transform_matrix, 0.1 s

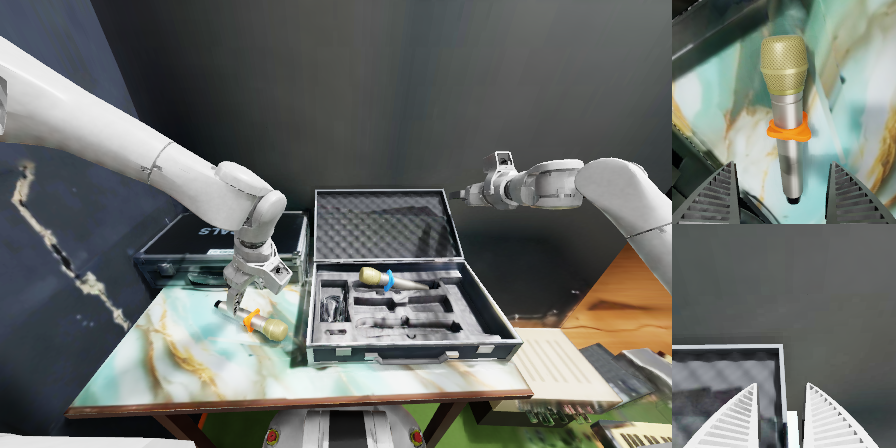R 577 -375 256, 86 1 -50, 1 -100 0, 42. L 291 262 99, 16 30 -94, -88 48 1, 84. Base. Camera -114 26 597, 84 0 -55, 0 -100 0
right matrix: 0.504 0.010 0.864 0.577 0.003 -1.000 0.009 -0.375 0.864 -0.002 -0.504 0.256; gripper: 0.042
left matrix: -0.451 -0.878 0.160 0.291 -0.824 0.478 0.304 0.262 -0.344 0.006 -0.939 0.099; gripper: 0.084
base: 0.000 0.000 0.000

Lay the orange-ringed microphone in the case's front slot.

right matrix: 0.504 0.011 0.864 0.577 0.004 -1.000 0.010 -0.375 0.864 -0.001 -0.504 0.256; gripper: 0.041
left matrix: -0.436 -0.886 0.154 0.292 -0.832 0.463 0.307 0.266 -0.344 0.006 -0.939 0.094; gripper: 0.085
